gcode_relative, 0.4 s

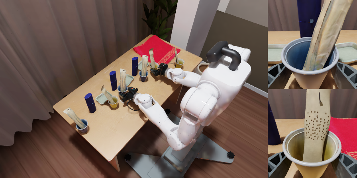R 505 -198 52, 94 -9 -34, -10 -100 1, 58. L 531 148 45, 94 -6 -35, -6 -100 0, 61. Camera -68 697 1082, 41 -47 -78, -75 -66 0

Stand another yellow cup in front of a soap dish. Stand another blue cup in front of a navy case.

T1 G91 G1 X0.4 Y-1.4 Z-4.9 A-0.1 B-0.1 C-0.2 S47.1
T2 G91 G1 X0.9 Y-0.2 Z-5.1 A0.0 B0.0 C0.0 S48.3
